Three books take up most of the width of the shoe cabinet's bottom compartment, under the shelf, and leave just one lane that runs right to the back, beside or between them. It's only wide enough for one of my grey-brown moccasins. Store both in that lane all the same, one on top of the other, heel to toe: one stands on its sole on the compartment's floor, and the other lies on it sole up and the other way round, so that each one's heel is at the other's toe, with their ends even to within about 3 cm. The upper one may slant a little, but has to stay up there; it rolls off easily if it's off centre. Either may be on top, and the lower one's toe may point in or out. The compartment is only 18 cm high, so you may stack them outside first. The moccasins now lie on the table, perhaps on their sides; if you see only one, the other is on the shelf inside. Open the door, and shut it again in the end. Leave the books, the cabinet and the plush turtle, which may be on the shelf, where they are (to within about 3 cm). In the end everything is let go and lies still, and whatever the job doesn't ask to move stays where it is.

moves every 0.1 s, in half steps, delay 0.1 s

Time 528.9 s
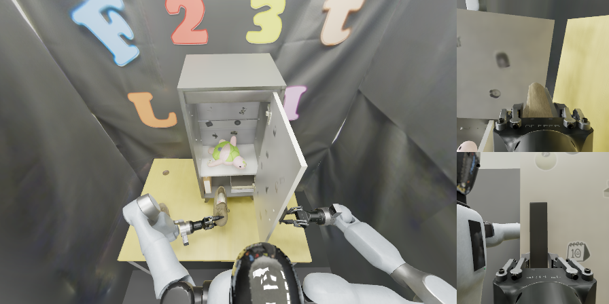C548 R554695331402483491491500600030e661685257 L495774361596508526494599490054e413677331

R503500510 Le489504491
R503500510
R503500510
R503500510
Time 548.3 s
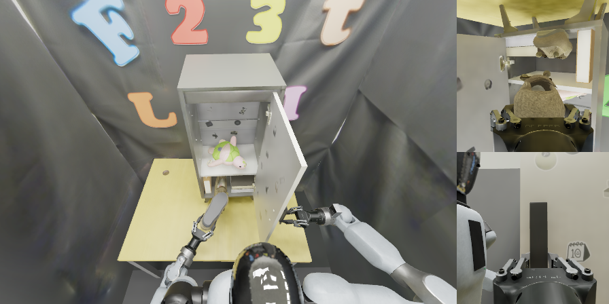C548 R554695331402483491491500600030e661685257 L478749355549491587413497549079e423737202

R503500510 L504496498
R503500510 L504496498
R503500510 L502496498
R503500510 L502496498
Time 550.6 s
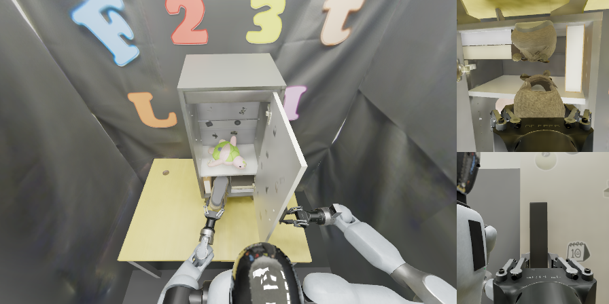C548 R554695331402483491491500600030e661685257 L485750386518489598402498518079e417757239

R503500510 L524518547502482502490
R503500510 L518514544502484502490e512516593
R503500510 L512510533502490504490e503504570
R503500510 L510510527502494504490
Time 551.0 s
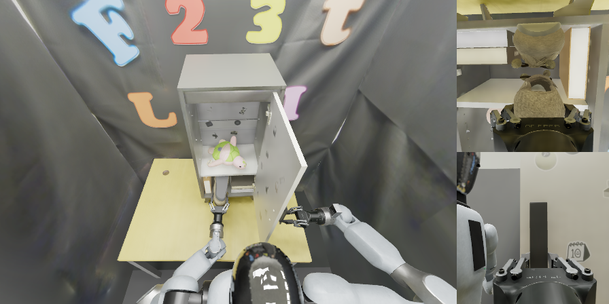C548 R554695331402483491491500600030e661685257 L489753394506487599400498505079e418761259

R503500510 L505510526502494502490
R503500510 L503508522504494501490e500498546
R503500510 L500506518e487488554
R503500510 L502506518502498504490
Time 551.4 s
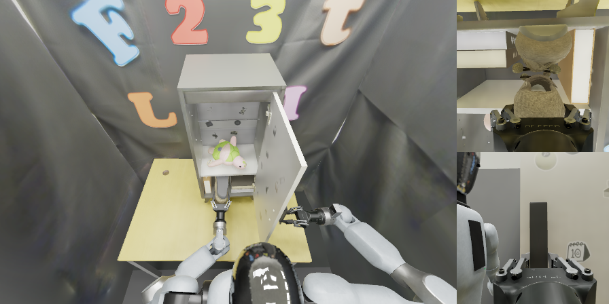C548 R554695331402483491491500600030e661685257 L491754398502485599400498501079e419762267

R503500510 L502504516502496502490
R503500510 L502504516e496490543
R503500510 L502502516502496502490e487484554
R503500510 L500498512
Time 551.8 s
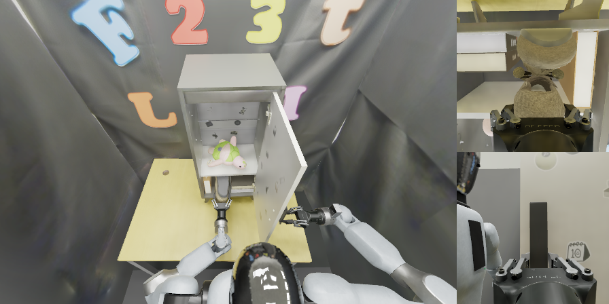C548 R554695331402483491491500600030e661685257 L491755401499484599400498499079e419761273

R503500510 L501502506
R503500510 L498502502e493494511
R503500510 Le493494511
R503500510 L496498502
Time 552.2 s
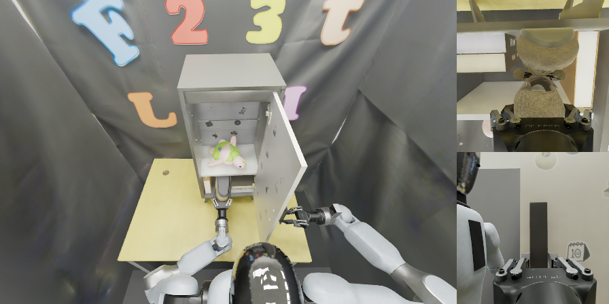C548 R554695331402483491491500600030e661685257 L492755402499484599400498498079e418760277

R503500510 L496498502
R503500510 L496500502
R503500510
R503500510
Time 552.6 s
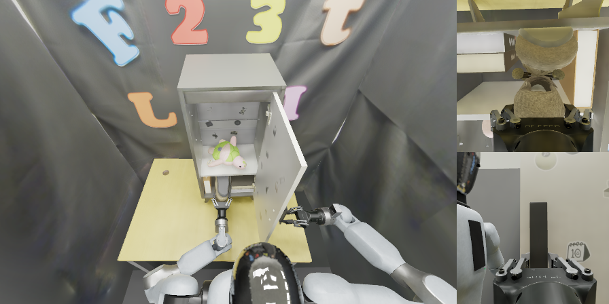C548 R554695331402483491491500600030e661685257 L491755402499484599400497498079e418759278

R503500510
R503500510
R503500510
R503500510 L500502500
R503500510 L500506500502500500490
R503500510 L500512500e492486529
R503500510 L502516502504500499490e489482538
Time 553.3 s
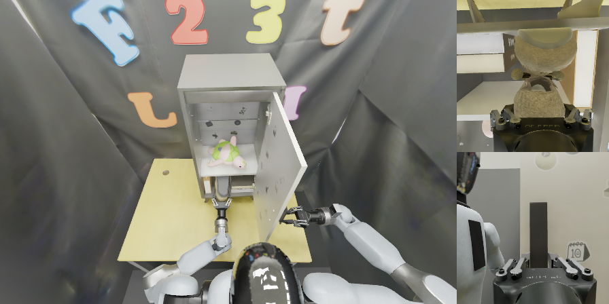C548 R554695331402483491491500600030e661685257 L491756402499483598400497498079e417759279

R503500510 L502512502
R503500510 L502514500
R503500510 L500512500502500500490e495488523
R503500510 L500508500e495488523
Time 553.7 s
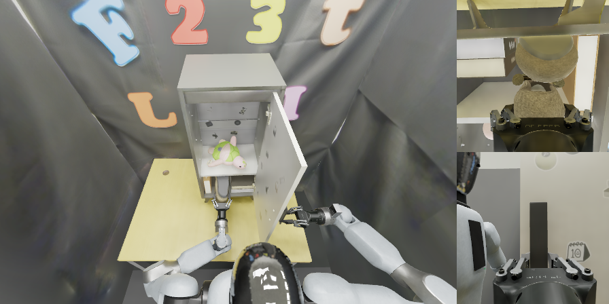C548 R554695331402483491491500600030e661685257 L491758402499480598400497498079e416757283

R503500510 L500504502
R503500510
R503500510
R503500510
R503500510
R503500510
R503500510
R503500510
R503500510
R503500510 L500502500500500500522
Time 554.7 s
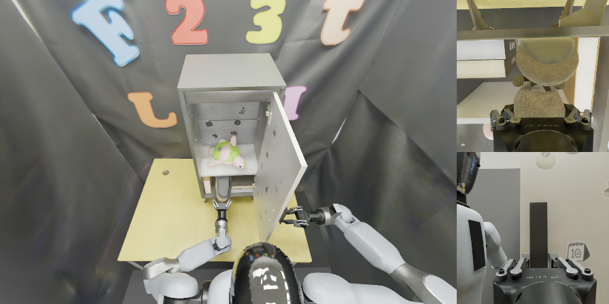C548 R554695331402483491491500600030e661685257 L491759403499480598400497498079e415755286

R503500510 L500502500500500500522
R503500510 L500500500500500500520
R503500510 L502500500500500500507
R503500510
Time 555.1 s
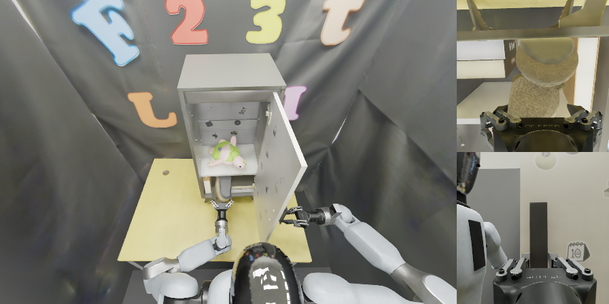C548 R554695331402483491491500600030e661685257 L491759403499480598400497498099e415755286

R503500510
R503500510
R503500510
R503500510 L500502486500504502500
R503500510 L502502471500508502500
R503500510 L503504447498518500500
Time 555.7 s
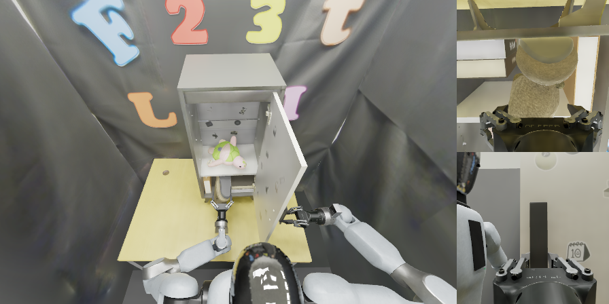C548 R554695331402483491491500600030e661685257 L491759401501480598400497500099e414754285

R503500510 L505500431498528498500e429446481
R503500510 L502500453498518500500e449456497
R503500510 L504496453500520500500
R503500510 L504494437500530498500
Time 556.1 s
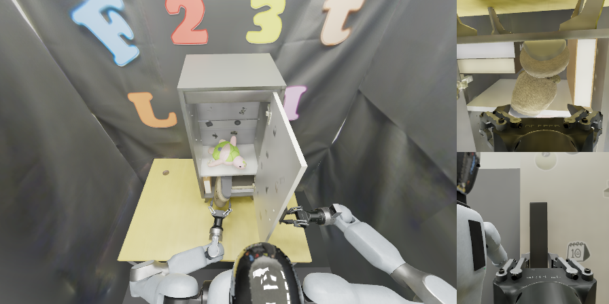C548 R554695331402483491491500600030e661685257 L492759391515480597401497514099e403746281

R503500510 L498504450498522500500
R503500510 L499498462495518491500
R503500510 L500496456490520483500
R503500510 L493498461485518476461
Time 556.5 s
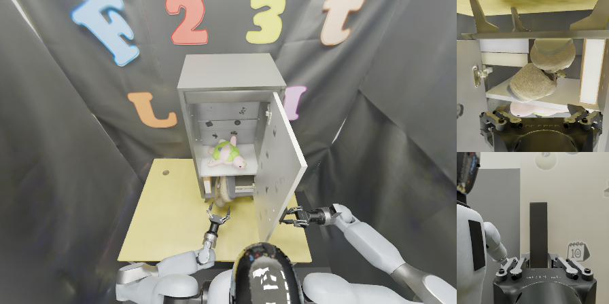C548 R554695331402483491491500600030e661685257 L492759381529482594405502530099e395738278

R503500510 L496496468482514470461
R503500510 L497498478482510468470e486490457
R503500510 L500500482482510468489e499516417
R503500510 L496502488482508468500
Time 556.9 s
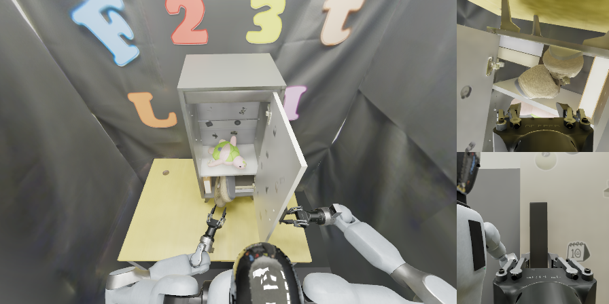C548 R554695331402483491491500600030e661685257 L491760375535488593411526537062e390733271

R503500510 L495504495482504468500
R503500510 L500504500483504466500e514522450
R503500510 L504506501483504466500e515520460
R503500510 L503510506482502468500
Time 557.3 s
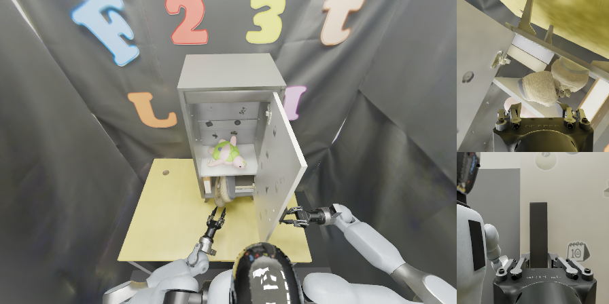C548 R554695331402483491491500600030e661685257 L491762374537492593422551535062e392737259

R503500510 L505510507482504468500
R503500510 L507504505482504468500e516518468
R503500510 L503502508482502468500e523524457
R503500510 L502504504479500466500
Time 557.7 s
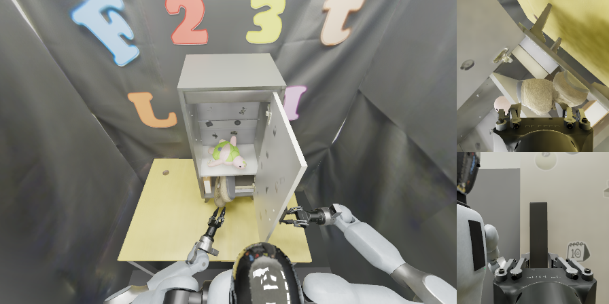C548 R554695331402483491491500600030e661685257 L492765376538497593437573528062e394739254

R503500510 L502502504482500468500
R503500510 L506500499482502468500e523520461
R503500510 L504502499482502468500e529524448
R503500510 L498502498481498466500
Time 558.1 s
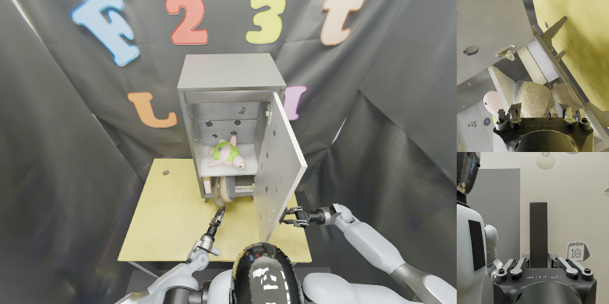C548 R554695331402483491491500600030e661685257 L493767376538502592456589516062e397743248

R503500510 L498502498482498468500
R503500510 L502504498482500468500
R503500510 L500504498484500468500e525514462
R503500510 L498504498489500475500e525516462
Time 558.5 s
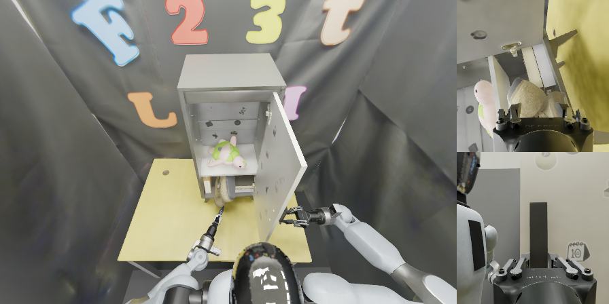C548 R554695331402483491491500600030e661685257 L493769376539507592479598502062e401745243

R503500510 L494502499491498481500
R503500510 L494500501497498490500
R503500510
R503500510
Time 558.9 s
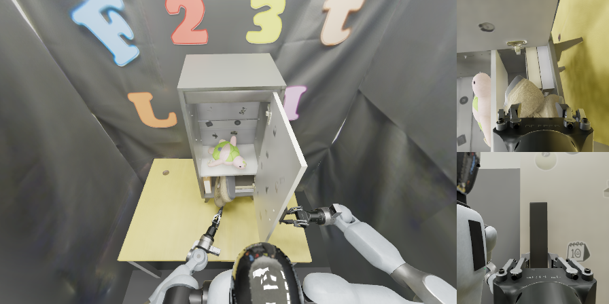C548 R554695331402483491491500600030e661685257 L492770376539507592490599497062e404747238

R503500510
R503500510
R503500510
R503500510
R503500510
R503500510 L502498502499502494540
R503500510 L504496501498502486540
R503500510 L504496503497504474531
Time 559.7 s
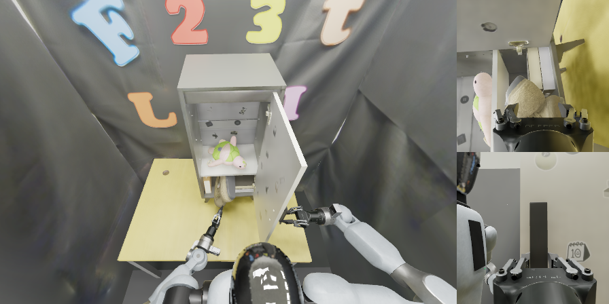C548 R554695331402483491491500600030e661685257 L493769376540506591493600497081e404747238

R503500510 L509496505493506465512
R503500510 L505498507493504465500
R503500510 L507496507495504464500
R503500510 L507496507495506462500
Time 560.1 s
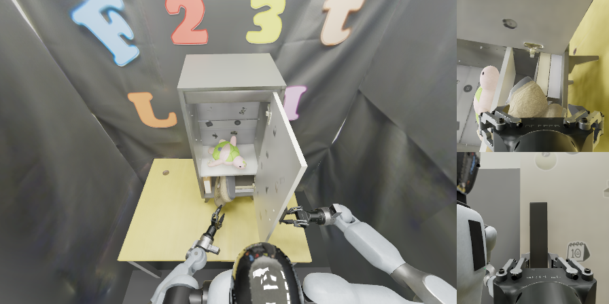C548 R554695331402483491491500600030e661685257 L495768376544499590518598492101e407749237

R503500510 L505496509495506462500
R503500510 L505494509495504464500
R503500510 L507496507495504464500
R503500510 L507494507495506462500
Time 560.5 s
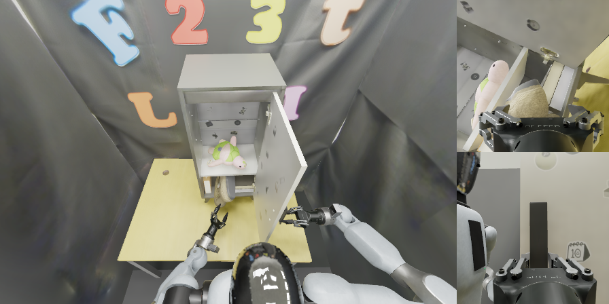C548 R554695331402483491491500600030e661685257 L496766377546489588544589488101e412753236

R503500510 L507498509495506462500
R503500510 L507496509495504464500
R503500510 L509498507493506465500
R503500510 L509498505496506470500
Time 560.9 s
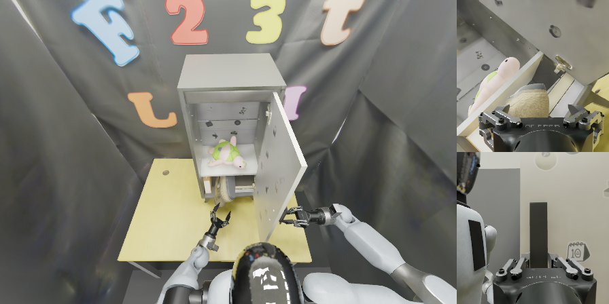C548 R554695331402483491491500600030e661685257 L498765379545479587566573482101e416757237

R503500510 L506500503497504480500e522514501
R503500510 L504502501499502490500
R503500510
R503500510
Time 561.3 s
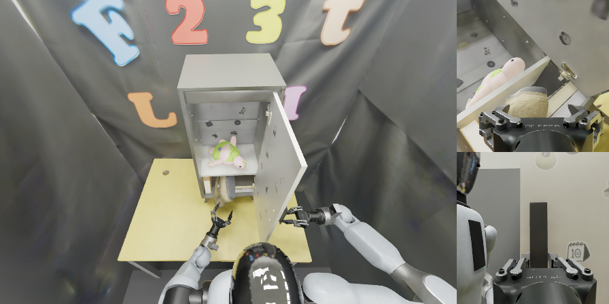C548 R554695331402483491491500600030e661685257 L499765379545475586575564480101e420759237

R503500510
R503500510
R503500510
R503500510
R503500510
R503500510 L502500512500494500500
R503500510 L503498524500490500500
R503500510 L507496539500482500500
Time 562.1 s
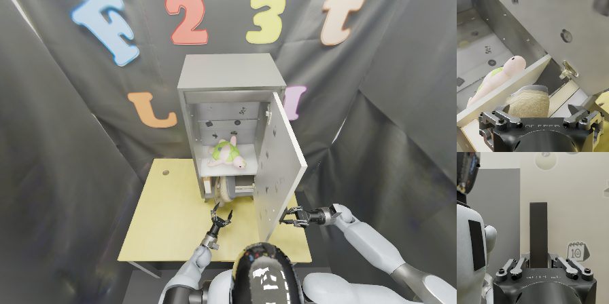C548 R554695331402483491491500600030e661685257 L499765381542475587575564482101e422760238

R503500510 L507496554498476500500
R503500510 L509494553500476500500
R503500510 L503492552500476500500
R503500510 L502496548498478500500
